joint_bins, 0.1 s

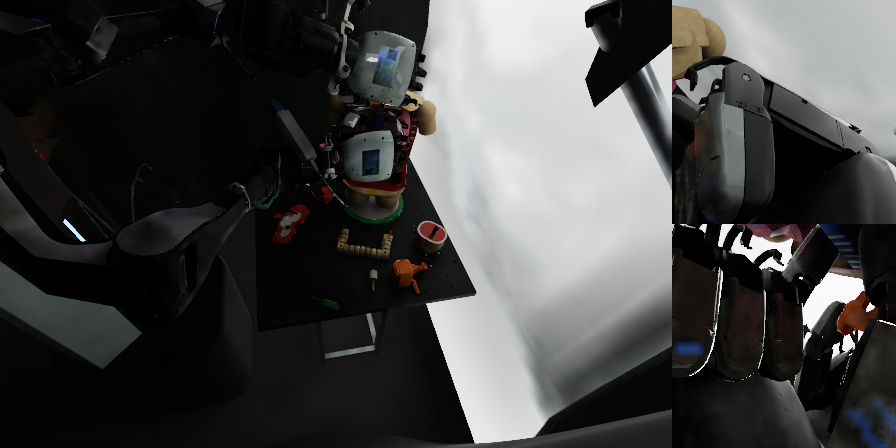R joints -19 -80 61 71 76 -44, 559 -12 270, 44 66 61, -85 52 4, 13, tips 52 98 72, 53 59 76, 28 80 14, 41 79 -2, 54 79 -14. L joints -14 -109 87 58 66 51, 544 -36 318, 13 25 -96, 91 -40 2, 31, tips 39 -102 74, 39 -44 76, 23 -73 15, 37 -72 0, 52 -72 -12. Camera 352 -564 630, 14 64 -76, 97 -23 -2

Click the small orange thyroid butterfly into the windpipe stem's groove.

128 128 128 128 128 128 0 128 128 128 128 128 128 128 128 128 128 128 128 128 128 128 128 129 128 128 127 127 38 128 128 128 128 128 128 128 128 128 128 128 128 128 128 128
